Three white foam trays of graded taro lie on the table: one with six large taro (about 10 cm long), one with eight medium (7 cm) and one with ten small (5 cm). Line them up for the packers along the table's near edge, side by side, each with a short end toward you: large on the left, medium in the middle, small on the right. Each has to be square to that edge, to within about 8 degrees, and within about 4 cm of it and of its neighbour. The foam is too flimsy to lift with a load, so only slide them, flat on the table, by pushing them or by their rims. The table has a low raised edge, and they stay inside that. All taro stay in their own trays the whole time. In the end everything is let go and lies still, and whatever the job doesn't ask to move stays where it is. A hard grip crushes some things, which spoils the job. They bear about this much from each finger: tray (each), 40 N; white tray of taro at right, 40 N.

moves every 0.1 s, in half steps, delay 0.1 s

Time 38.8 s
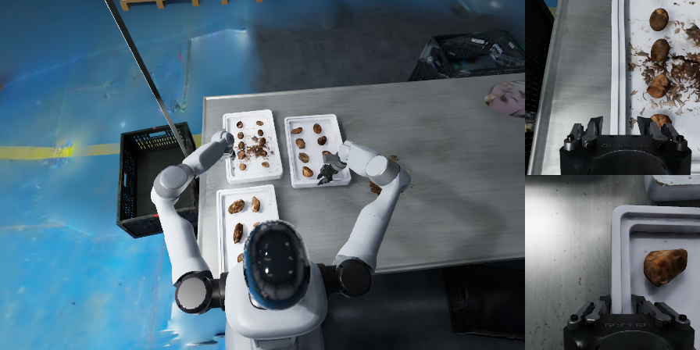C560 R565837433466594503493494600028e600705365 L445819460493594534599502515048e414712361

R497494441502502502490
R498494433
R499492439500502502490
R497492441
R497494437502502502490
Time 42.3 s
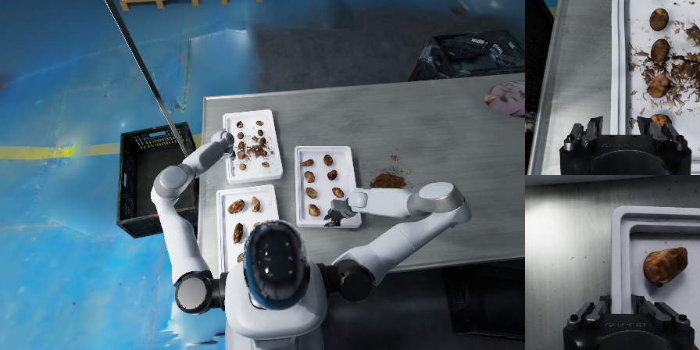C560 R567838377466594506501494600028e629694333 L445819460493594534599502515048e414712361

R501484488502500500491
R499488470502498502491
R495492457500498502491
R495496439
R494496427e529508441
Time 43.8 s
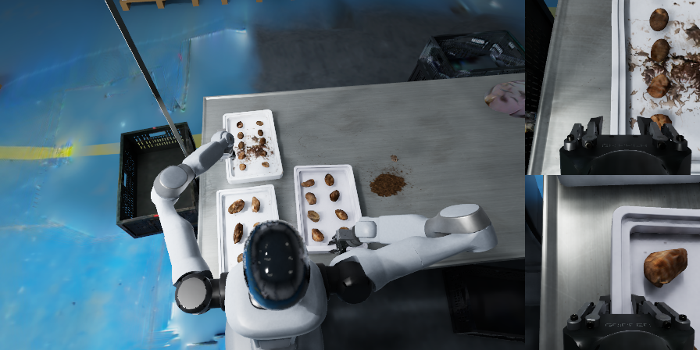C560 R568836343467594505496493600028e636689314 L445819460493594534599502515048e414712361

R474494451498494502490
R473496455500492502490
R468496450500492504490
R478496467
R479496475498496502490
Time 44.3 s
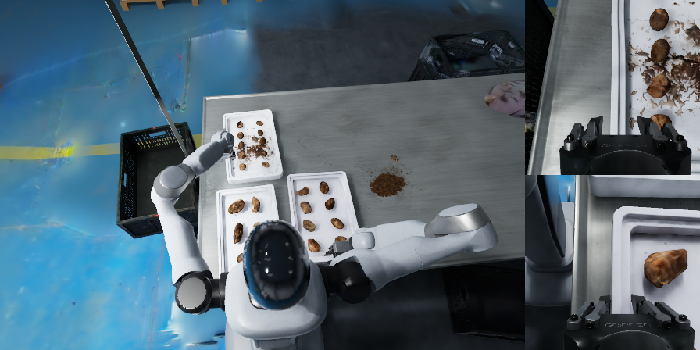C560 R563835333466594503491493599028e636689314 L445819460493594534599502515048e414712361

R479498475
R475496475498494502490
R476496477
R480496482
R482496484
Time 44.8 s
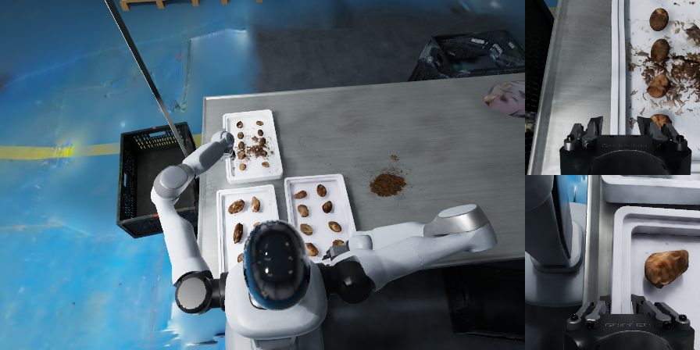C560 R560836328467594502488494599028e636691315 L445819460493594534599502515048e414712361

R484496486500496502490
R484496486
R482496486
R483496488
R487496492
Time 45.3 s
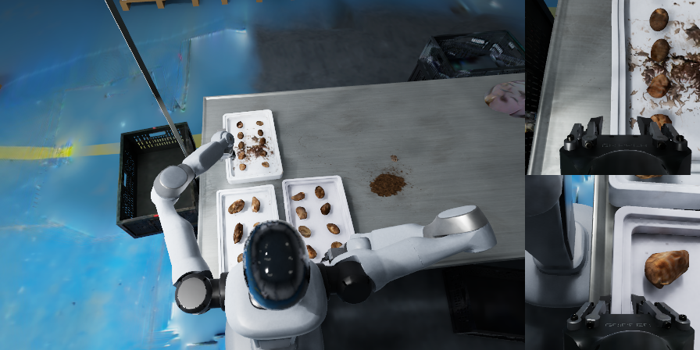C560 R558836326467594501487494599028e637692315 L445819460493594534599502515048e414712361

R491496495
R491496495
R491496495
R491496495
R494498497
R496498500
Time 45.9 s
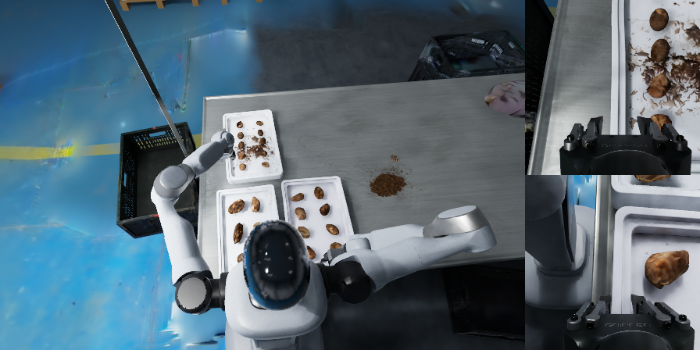C560 R557835325466594501487494599028e637693315 L445819460493594534599502515048e414712361

hold
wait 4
R500502500500498500522
R500504500500498500522
R504474498500500500517
R506444499500502500505
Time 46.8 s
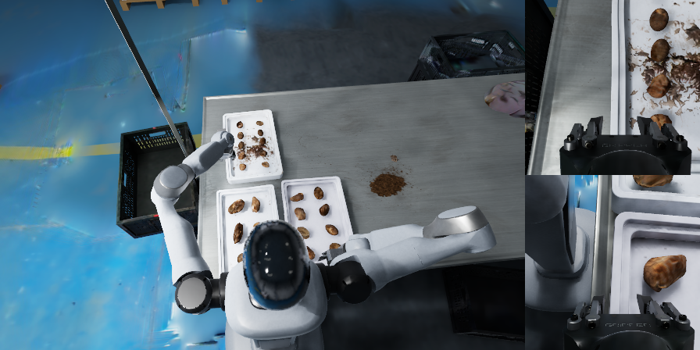C560 R555834325465593501486493599046e636691314 L445819460493594534599502515048e414712361

R504426517500504498500
R499422530498510500500
R492450553500514502500
R490482569502518502500
R490496571502520502500
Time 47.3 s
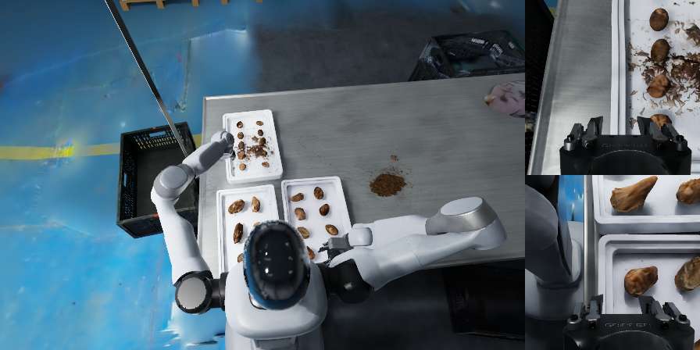C560 R553818332462593503495495600048e629674311 L445819460493594534599502515048e414712361

R488496571502520504500
R486496571500520504500e532556488
R487498575500522504500e531562492
R492498553502516504500
R494500552500516502500
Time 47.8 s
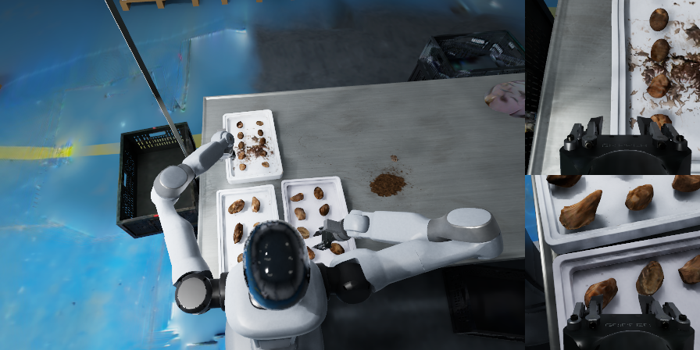C560 R548817349459591510513494599048e636686309 L445819460493594534599502515048e414712361

R489500563500520502500
R485498575502522504500
R492500549500514504500e492502531
R494502550500514502500e483486542
R493504562500520502500
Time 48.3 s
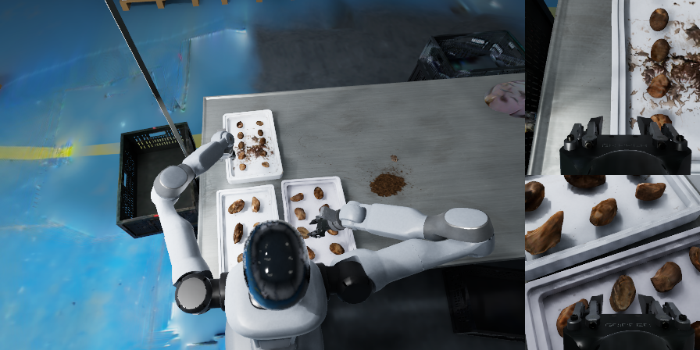C560 R544815363457589517528495596048e637693314 L445819460493594534599502515048e414712361

R488502571500522502500
R494504548500514500500e481488542
R494504550502512500500e477486544
R491506561500520502500
R487504573502522504500
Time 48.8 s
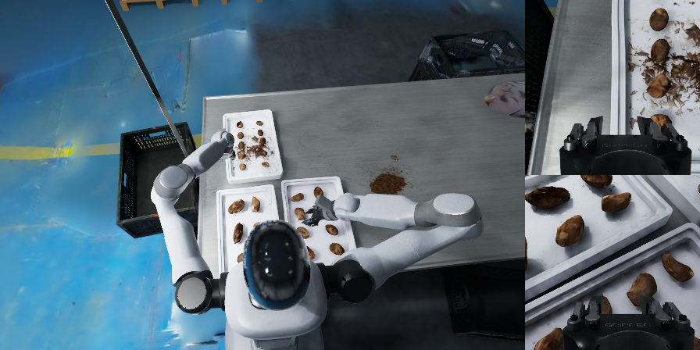C560 R540815377458587524543496590048e633692324 L445819460493594534599502515048e414712361

R492504549500514502500
R492504547500514500500
R489504563502518502500
R485504573502520504500
R494506550500514500500
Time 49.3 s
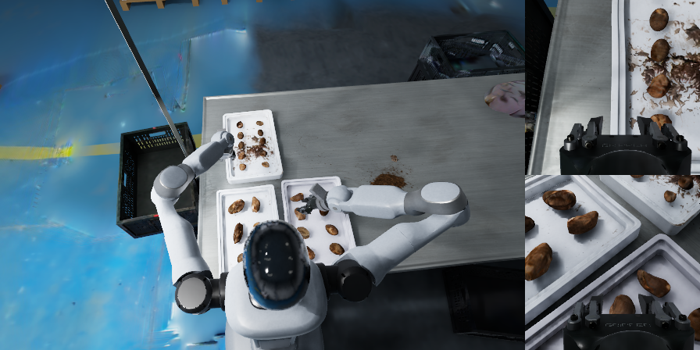C560 R535814392459585532558497582048e628692334 L445819460493594534599502515048e414712361

R492506549502514500500
R487506563502520502500
R484506573502522502500
R490506549502514502500
R490506549502512502500
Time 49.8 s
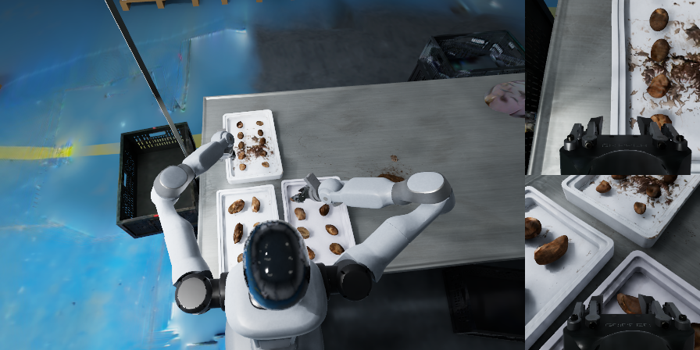C560 R531814407462584540570497571048e621694344 L445819460493594534599502515048e414712361

R489508563502520502500
R483506575504522500500
R490508547502514500500
R488506549502512502500
R489508563502520502500
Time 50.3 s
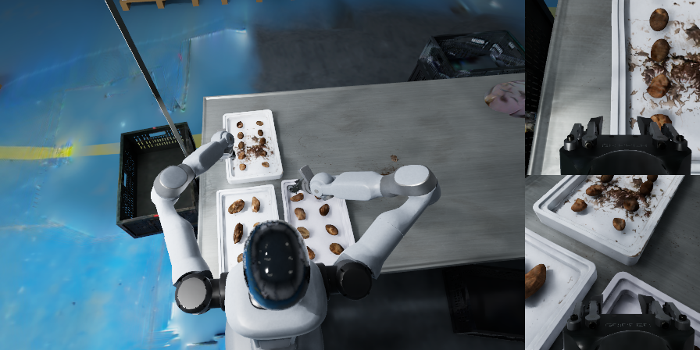C560 R527815420467582547580498560048e615696352 L445819460493594534599502515048e414712361

R483508575504522500500
R488508549502514500500
R488508549502514500500
R486510565502520502500
R479508574504520502500e460532534
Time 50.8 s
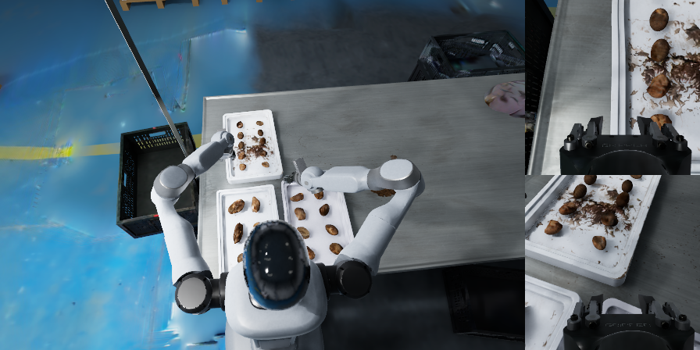C560 R523816435474580554589498546048e606700360 L445819460493594534599502515048e414712361

R490508551502514500500e475526521
R490510549502514500500
R487510563504520500500
R482510568504520500500
R488508549502514500500
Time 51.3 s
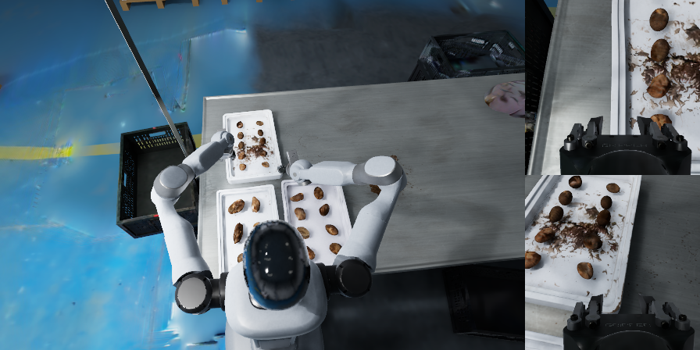C560 R519818450482578560595498531048e597706367 L445819460493594534599502515048e414712361

R493508543502512500500
R493510541502512500500
R492508537502512500500
R495508530500510500500
R495506524500506500500
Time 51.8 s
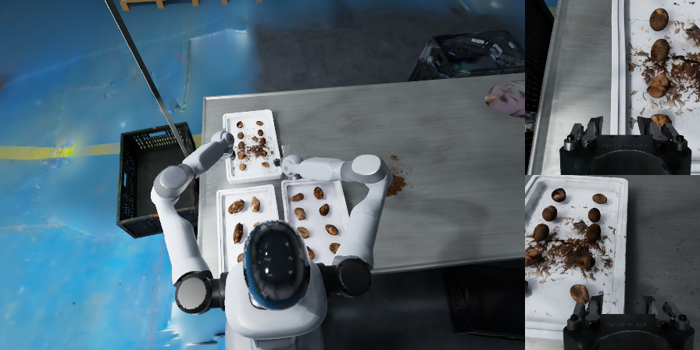C560 R516819460488577563598498521048e589710371 L445819460493594534599502515048e414712361

R498506520500506500500
R500506516
R498506514500504500500
R501506512
R499506510500504500500
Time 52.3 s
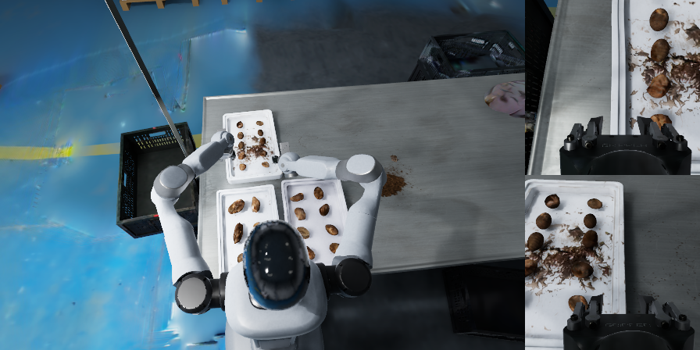C560 R515819464490576564599498517048e585712373 L445819460493594534599502515048e414712361

R499506512
R499506510
R501504506
R502504500e492494503
R500504498e492494503
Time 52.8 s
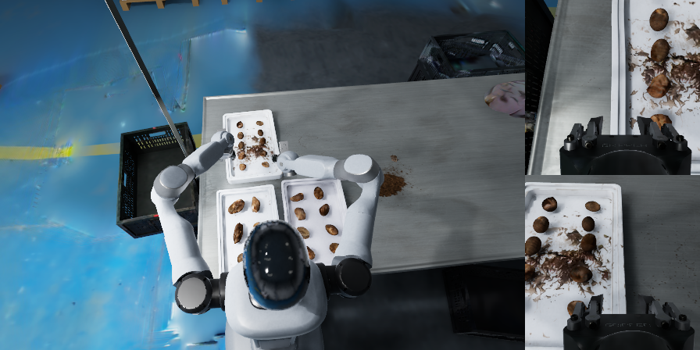C560 R515820466491576564599499515048e584713373 L445819460493594534599502515048e414712361

R502502502
hold
hold
hold
hold
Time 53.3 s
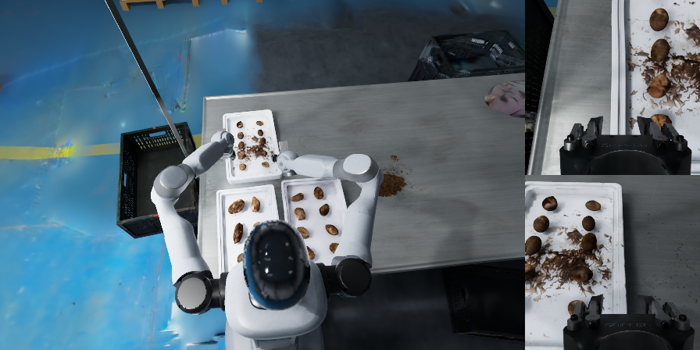C560 R515820466491576564599498515048e583712373 L445819460493594534599502515048e414712361

hold
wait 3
R500528500
R500554500
R502576496
R502578498
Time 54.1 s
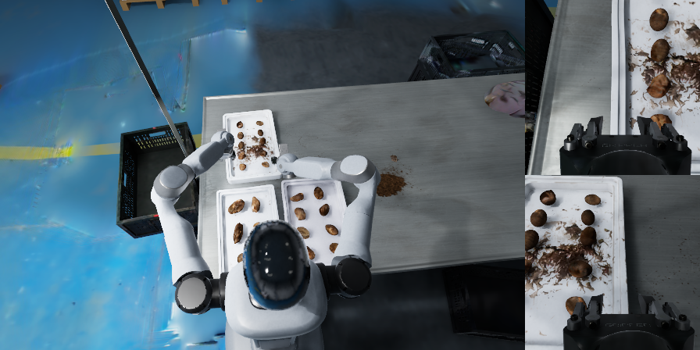C560 R514827466491576564599499515048e581716374 L445819460493594534599502515048e414712361

R502550498
R502534498500502498491
R502524504502502500491
R500520498500500500482e483502504
R504510500500500500482e485490504
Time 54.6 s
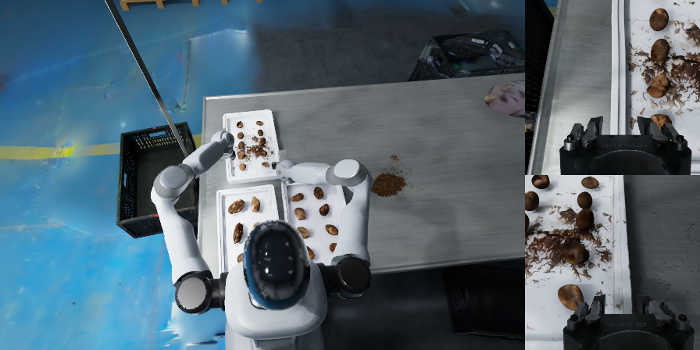C560 R515838466492576564599499515039e578722375 L445819460493594534599502515048e414712361

R500498504502500498482
R502498502500500498482
R512494501500500498483
R522490503500502496491
R544492505500502498491
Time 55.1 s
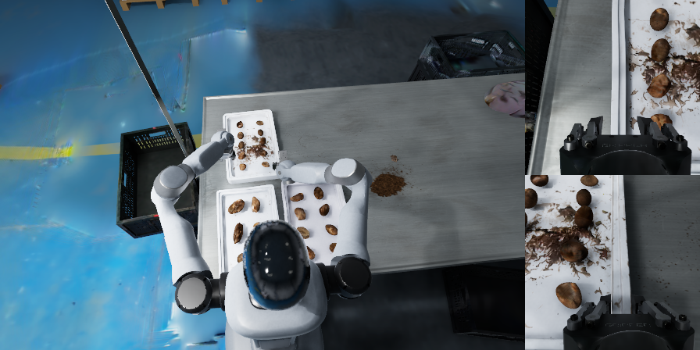C560 R515837466492576564599498515027e577721375 L445819460493594534599502515048e414712361

R562496507500502498491
R579500509500504498490
R577500509500504500490
R566500506
R568498506500504498490e521482492
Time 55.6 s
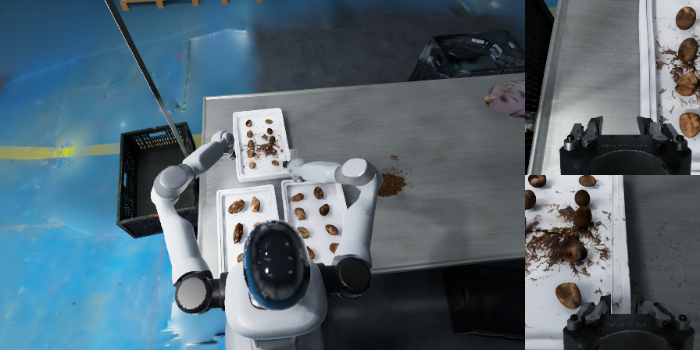C560 R530837468493576564599498513027e585718373 L445819460493594534599502515048e414712361

R572500506e521480492
R570500508500504498490
R574500509500506498490
R575498509
R572498508502504498490
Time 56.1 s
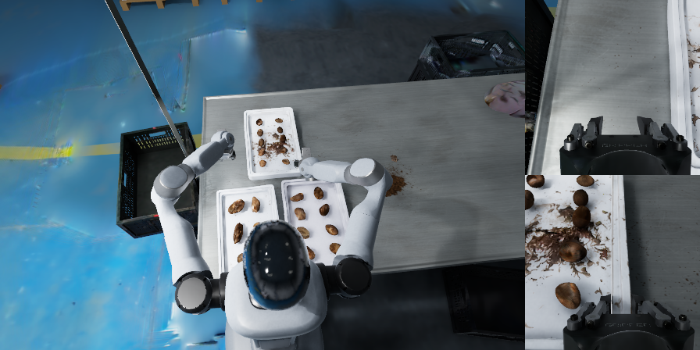C560 R545837469495576564599498511027e591715371 L445819460493594534599502515048e414712361

R575498509502506498490
R576500507500506498490
R572498506
R574498507500506498490
R576498505500506500490
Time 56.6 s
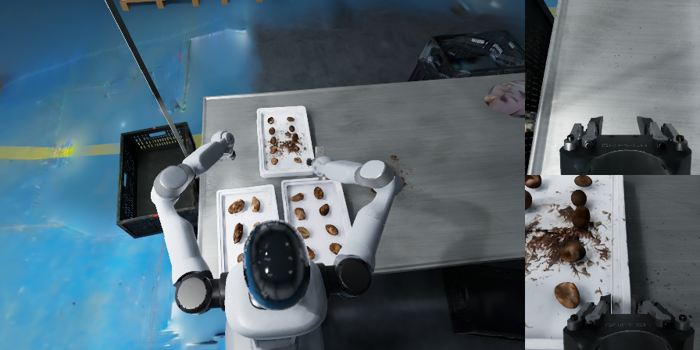C560 R562837471497576565600497507027e598715367 L445819460493594534599502515048e414712361

R572498506500506498490
R574498505502506498490
R574498503500506498490
R572498502500508498490
R572496504500508498490
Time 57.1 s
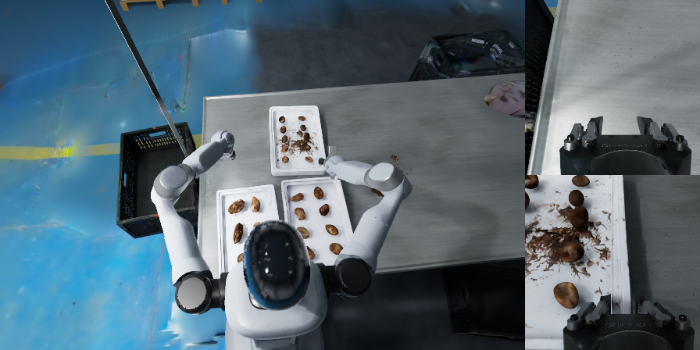C560 R578837471500576565600497503027e604714364 L445819460493594534599502515048e414712361

R576498501500508500490
R572498502502508498490
R572498500502510498490
R573498498500510498490
R569500498500510498490
